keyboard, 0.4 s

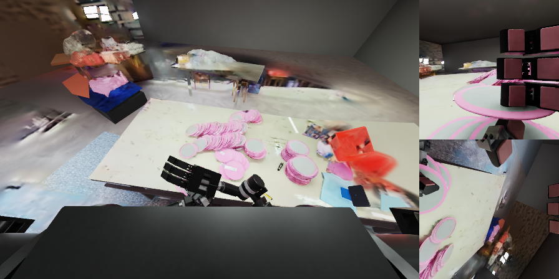R -131 586 224, -88 30 -38, -48 -41 78, 101, tips -31 88 165, 25 193 213, 21 220 189, 22 239 159. L -76 828 298, 26 85 45, -61 51 -61, 3, tips -17 -100 155, -31 -101 123, -40 -119 99, -37 -136 73. Base. Camera 932, 0 76 65, 100 0 0

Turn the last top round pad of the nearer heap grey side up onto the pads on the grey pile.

R> x1 L> d13 f37 s40 k12 q6 l6 x1
